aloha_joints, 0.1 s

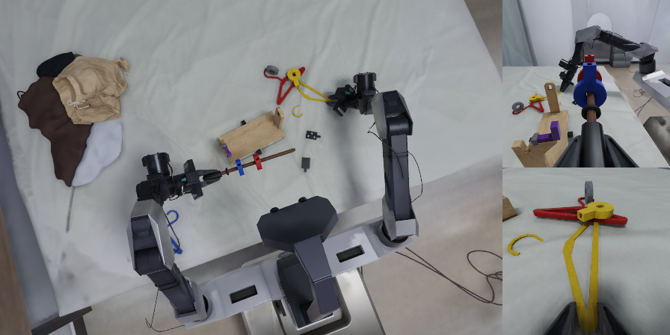R joints -14 141 -84 -13 35 -45, 500 -369 19, 48 43 -76, 67 -74 1, 21. L joints -8 106 -70 26 -60 79, 336 142 260, -4 -88 -47, -100 4 1, 20. Camera 173 82 1302, 14 -5 -99, -34 -94 0
[-0.136, 1.844, -1.218, 0.452, -1.045, 1.371, 0.21, -0.249, 2.463, -1.463, -0.233, 0.617, -0.787, 0.22]

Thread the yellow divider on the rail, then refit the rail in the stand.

[-0.136, 1.844, -1.218, 0.452, -1.045, 1.371, 0.00, -0.266, 2.463, -1.465, -0.216, 0.641, -0.815, 0.18]
